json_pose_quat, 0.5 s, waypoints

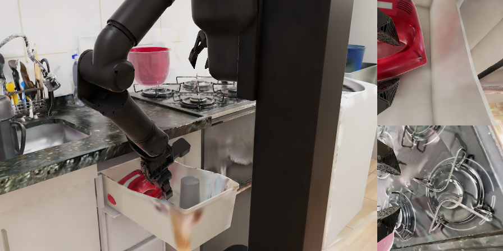R 362 -252 412, 45 -12 -88, 36 93 6, 52. L 188 134 39, 47 -43 -77, -87 -8 -48, 55. Camera -718 893 668, 67 -67 -31, -71 -71 0
{"right": {"position": [0.362, -0.252, 0.412], "rotation": [0.241, 0.183, 0.953, -0.014], "gripper": 0.052}, "left": {"position": [0.188, 0.134, 0.039], "rotation": [0.021, -0.653, 0.678, -0.336], "gripper": 0.055}}

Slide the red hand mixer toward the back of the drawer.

{"right": {"rotation": [0.241, 0.183, 0.953, -0.015]}, "left": {"position": [0.235, 0.136, 0.044], "rotation": [0.085, -0.623, 0.675, -0.386]}}
